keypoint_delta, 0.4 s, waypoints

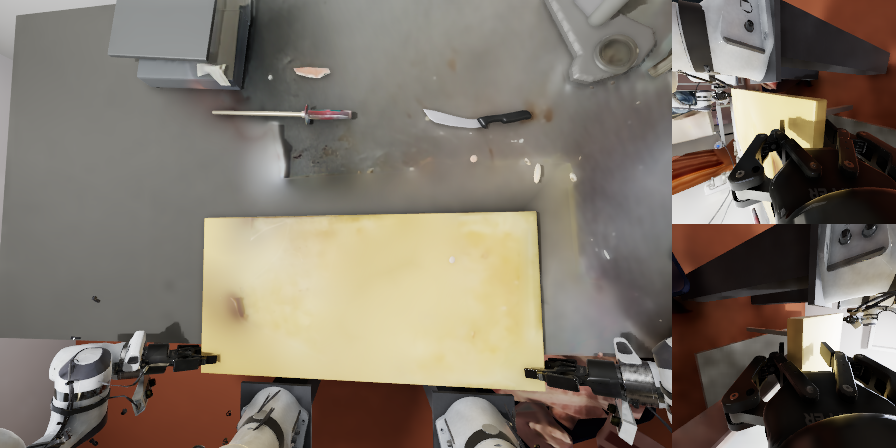R 398 821 -317, -84 52 -12, -53 -85 -1, 60. L -446 822 -319, 85 52 -10, -53 85 -1, 64. Camera 833, -11 99 6, 99 11 0

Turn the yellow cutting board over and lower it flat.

R498492499503504499498497499 L501490502498505500502497500
